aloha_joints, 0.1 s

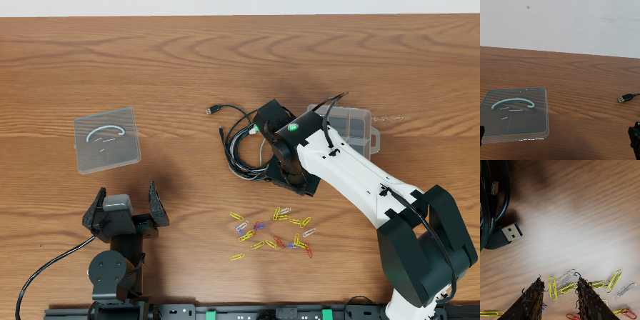R joints 37 109 81 -63 -1 59, 280 -51 71, -3 -2 -100, -40 -92 3, 17. L joints 1 1 1 -8 -5 -3, 240 270 166, 99 11 -13, 12 -99 2, 86. Camera 41 30 897, 34 3 -94, 1 -100 -3
[0.009, 0.017, 0.015, -0.134, -0.079, -0.047, 0.99, 0.640, 1.906, 1.406, -1.101, -0.010, 1.022, 0.19]

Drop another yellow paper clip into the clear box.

[0.009, 0.017, 0.015, -0.134, -0.079, -0.047, 0.99, 0.756, 1.825, 1.317, -1.060, -0.012, 1.287, 0.21]
